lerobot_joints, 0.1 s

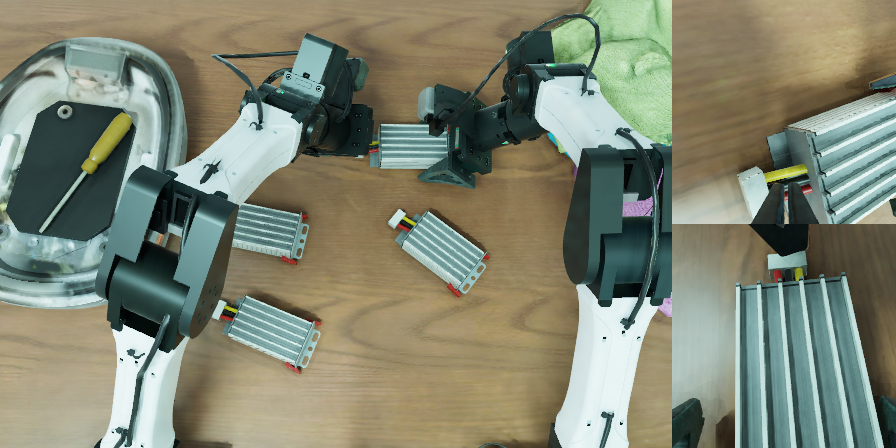R joints 3 137 99 -48 -46 -80, 456 -114 23, 4 72 -69, 100 -9 -3, 83. L joints -25 129 94 -26 21 -18, 467 -18 41, 29 -50 -82, -24 -86 44, 3. Camera 30 27 906, 33 -1 -94, 0 -100 1
{"right_j1.pos": 2.7, "right_j2.pos": 136.5, "right_j3.pos": 99.2, "right_j4.pos": -47.7, "right_j5.pos": -45.5, "right_j6.pos": -80.0, "right_grip.pos": 92, "left_j1.pos": -24.7, "left_j2.pos": 129.3, "left_j3.pos": 93.7, "left_j4.pos": -25.8, "left_j5.pos": 20.5, "left_j6.pos": -18.0, "left_grip.pos": 3}

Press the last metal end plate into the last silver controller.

{"right_j1.pos": 2.2, "right_j2.pos": 135.2, "right_j3.pos": 99.9, "right_j4.pos": -49.4, "right_j5.pos": -43.7, "right_j6.pos": -80.8, "right_grip.pos": 93, "left_j1.pos": -24.7, "left_j2.pos": 129.4, "left_j3.pos": 93.2, "left_j4.pos": -26.2, "left_j5.pos": 20.3, "left_j6.pos": -17.8, "left_grip.pos": 4}
